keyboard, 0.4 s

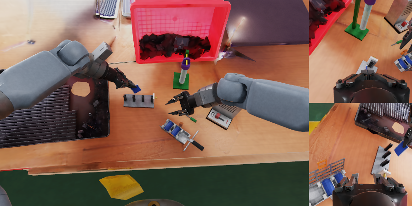R 66 795 352, -62 77 11, -28 -35 89, 35. L -75 775 444, 60 80 8, 38 -19 -90, 3. Camera 901, 1 90 43, 100 -1 0

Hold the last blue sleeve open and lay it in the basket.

R> a14 r20 w24 i2 e12 j12 L> d14 r6 w2 k4 q12 l8 x3
